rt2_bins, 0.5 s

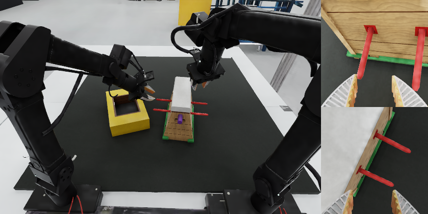R 304 -121 228, 34 4 -94, 34 -94 9, 31. L 353 53 147, 27 -70 -66, -95 -11 -28, 29. Camera -208 -4 563, 76 3 -65, 4 -100 0

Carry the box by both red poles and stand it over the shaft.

0 124 114 122 119 109 198 169 144 122 120 170 123 112 170
